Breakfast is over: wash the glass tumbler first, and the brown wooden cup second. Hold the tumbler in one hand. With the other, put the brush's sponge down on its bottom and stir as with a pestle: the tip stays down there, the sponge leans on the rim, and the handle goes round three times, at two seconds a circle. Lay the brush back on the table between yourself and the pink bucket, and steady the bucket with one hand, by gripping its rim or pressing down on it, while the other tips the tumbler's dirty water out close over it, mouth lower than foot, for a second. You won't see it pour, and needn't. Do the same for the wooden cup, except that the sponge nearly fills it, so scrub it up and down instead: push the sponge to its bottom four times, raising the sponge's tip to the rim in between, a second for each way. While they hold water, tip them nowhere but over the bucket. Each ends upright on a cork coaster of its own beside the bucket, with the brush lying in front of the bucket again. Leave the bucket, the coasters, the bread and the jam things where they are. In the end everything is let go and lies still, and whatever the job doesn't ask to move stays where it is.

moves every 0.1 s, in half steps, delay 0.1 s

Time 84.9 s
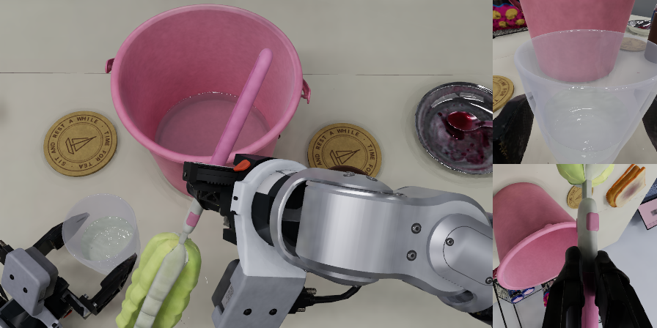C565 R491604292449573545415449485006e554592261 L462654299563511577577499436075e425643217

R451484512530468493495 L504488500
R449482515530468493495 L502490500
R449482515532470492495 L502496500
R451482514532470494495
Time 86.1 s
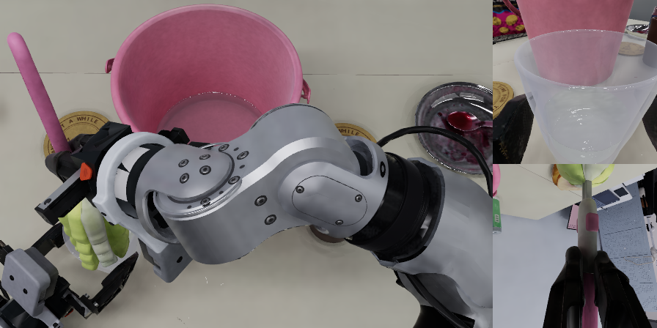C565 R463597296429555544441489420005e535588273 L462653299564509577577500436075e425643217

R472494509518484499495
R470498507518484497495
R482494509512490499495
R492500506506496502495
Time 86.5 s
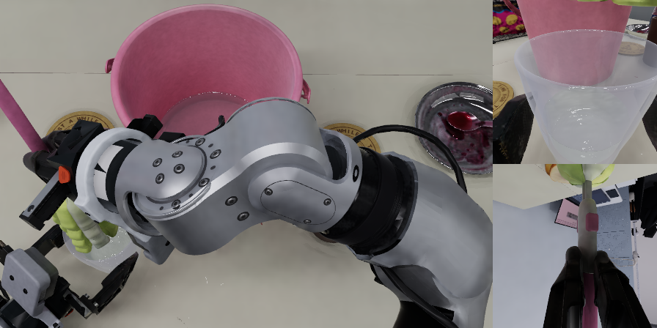C565 R459598297426553542450499413005e532589274 L462653299564509577577500436075e425643217

R496502504
R496508500
R496508500
R496510500
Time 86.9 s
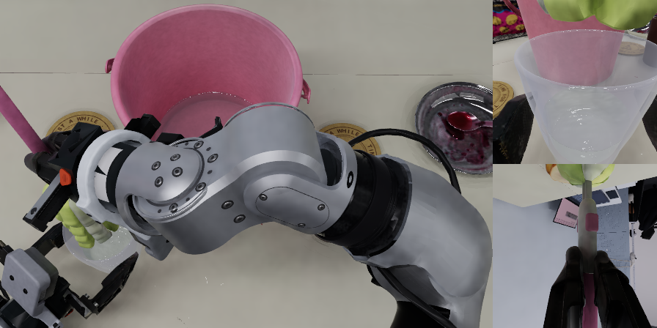C565 R459600297426552542451501413005e532590274 L462653299564509577577500436075e425643217

R496508502
R496502502
R496498502
R496496502
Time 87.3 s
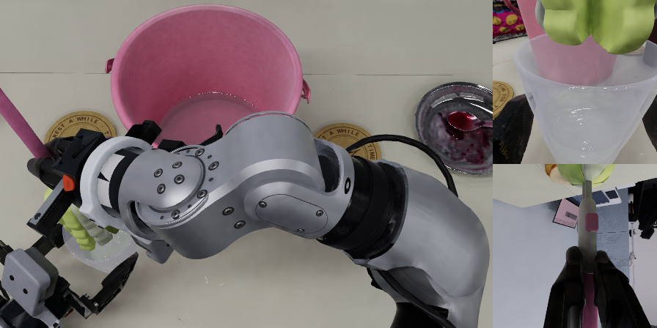C565 R458601297426552542451501413005e532592274 L462653299564509577577500436075e425643217

R496496502
R498496502
R498496502
R498496502
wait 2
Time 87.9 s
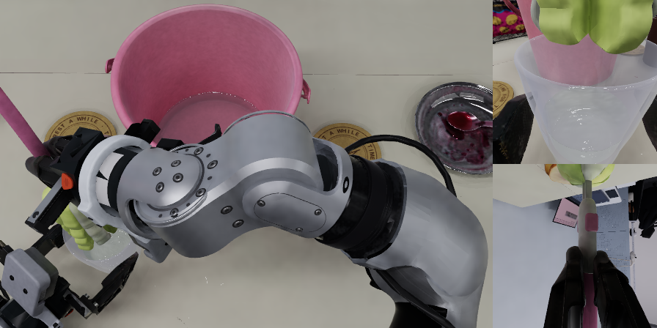C565 R458601297425552542451500413004e532592274 L462653299564509577577500436075e425643217

hold
hold
R500524502504500496496
R500548506506500492496
R509572512502500496496
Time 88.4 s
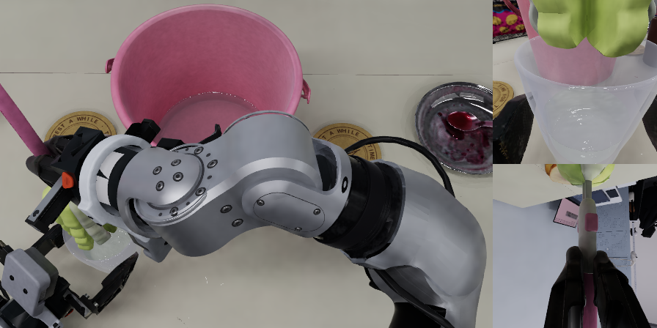C565 R458603298426552543450501413004e532594274 L462653299564509577577500436075e425643217

R515580513496500504496
R519572513495500510496
R528560503503500520496
R538554492511502527496
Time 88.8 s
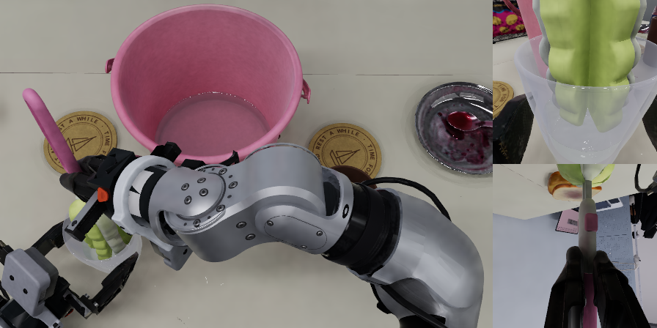C565 R460615300425552541450496414004e535603274 L462653299564509577577500436075e425643217

R529532489513500523496
R514510467529500513496
R508504452540500504497 L498496502
R487502443544502490497 L498496500
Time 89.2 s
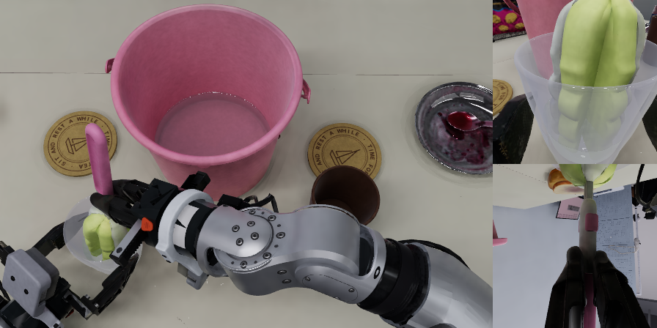C565 R466623297419538546449495414004e543616267 L462653298564509577577499436075e425643217

R463500444541500474497 L498496500
R446506463526500459497
R443514477510502451497
R446522505490504450497
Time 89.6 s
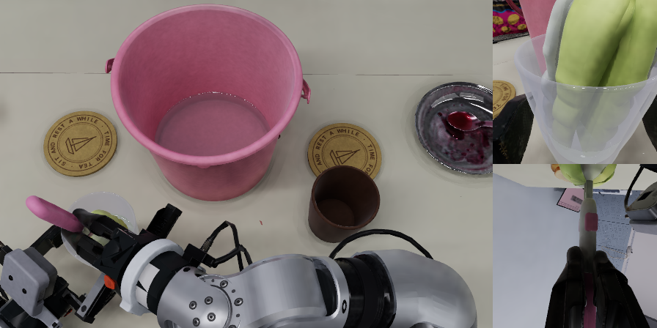C565 R459621290424536554450522416003e536615271 L462653299563509577577500437075e425643217

R451526524476504451497
R466526544460506464497
R479522555453506474497
R503520560450506493497
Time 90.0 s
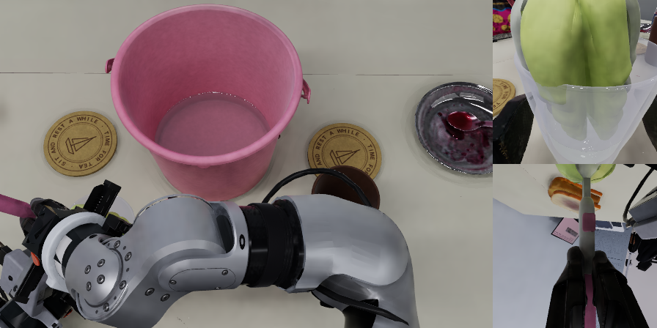C565 R450622294437559550455524414003e521602277 L462654299563509577578499437075e425643216

R519516563450506505498 L504496500
R541510556461508520498 L502494502
R554506547471508529498 L502494502
R565502523488506539498 L502494502
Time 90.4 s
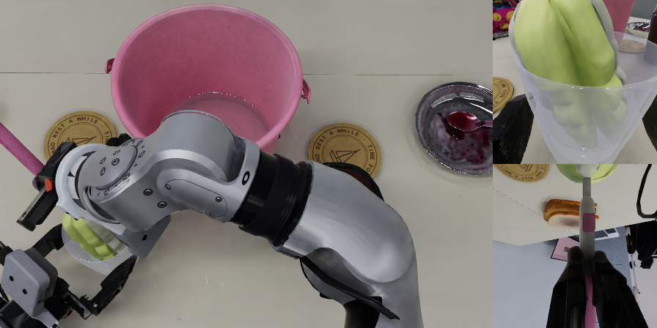C565 R452624304434567533452495413002e523599276 L462654298564510577577499436075e425643216

R569502509500508540498
R563498481520506535498
R554496463532506530498 L496498502
R535494444545504518498 L496498502
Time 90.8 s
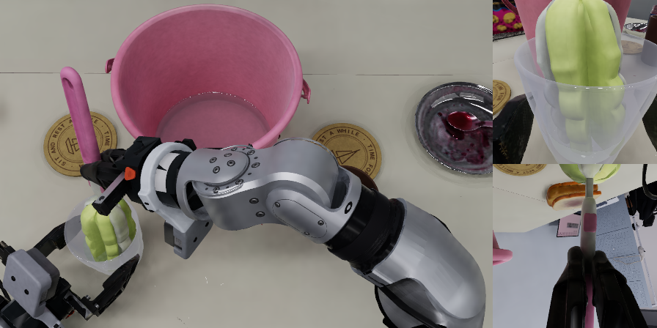C565 R463624305420547536450480416002e538610271 L463653298564509576576499435075e425643217

R521496435548504508498 L496500502
R495498432550502491498 L496502502
R479502433547502480498 L496504502
R459508446536500464498 L496506502
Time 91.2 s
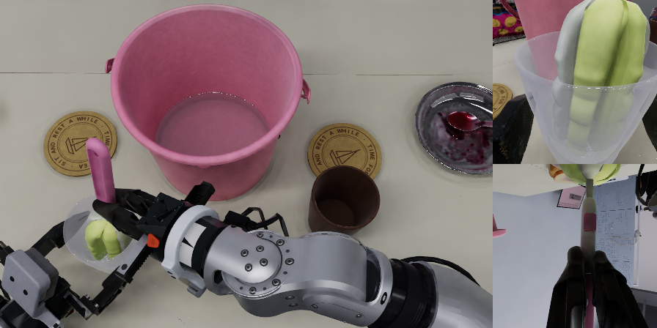C565 R466622295419532549448501415002e544617265 L463652298564508576577500436075e425643217

R448512457526500455498 L498508500
R443520483505500450498 L500508498
R446526503489504448498 L502508496
R455528528472506455498 L502506496
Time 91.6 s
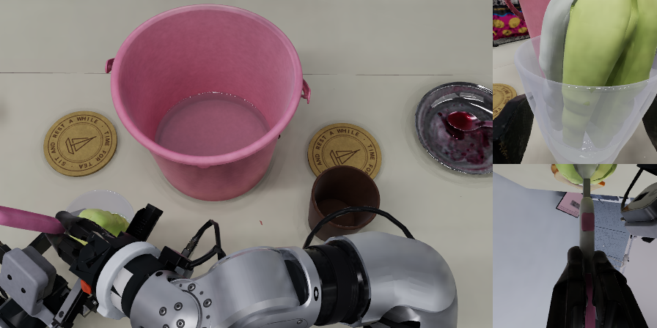C565 R456621290427541555452527417002e531611273 L462652299563508577578500437075e425643217

R464524542462506462498 L504506496
R483520555453506478498 L504502498
R497516562449506491498 L506498498
R523512561452506508498 L506496498
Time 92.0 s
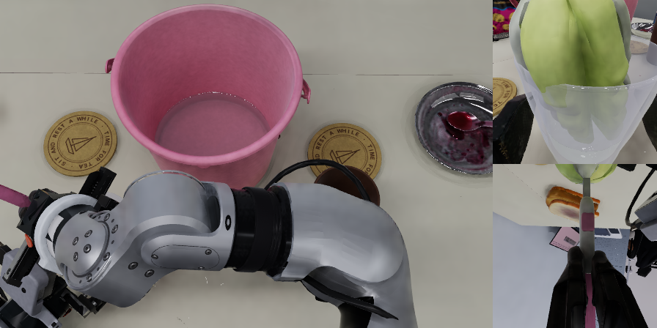C565 R449623296438565545455518413002e520599277 L461654299563510577578499437075e425643217

R537508558459508520498 L504492500
R554504543474508533498 L504492500
R564502529484508539498 L500494502
R568498505504506542498 L500494502
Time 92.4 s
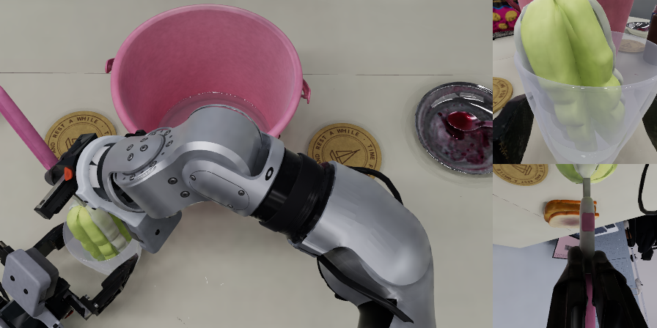C565 R455624305430564531451488414002e526601276 L462654298564510576577499436075e425643217

R563496485520506537498 L498494502
R552494461535506528498 L496496502
R539494446543506520498 L496496502
R515494437550504505498e536552458 L494500504
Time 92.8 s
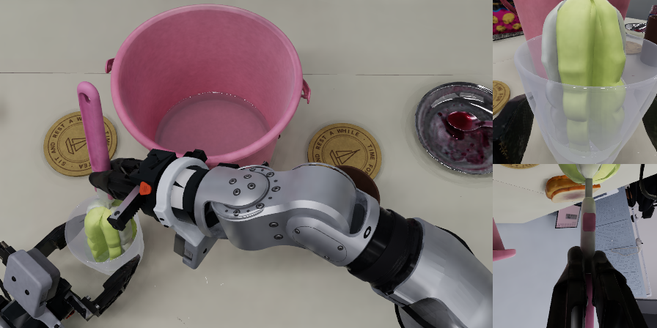C565 R465624302418542539451482415002e542612269 L463653298565509576576499435075e425643217

R499498432552504493498e511538475 L494502502
R475502439545502476498 L494502502
R461508444538502464498 L498506500
R448516465522500453498 L498508500
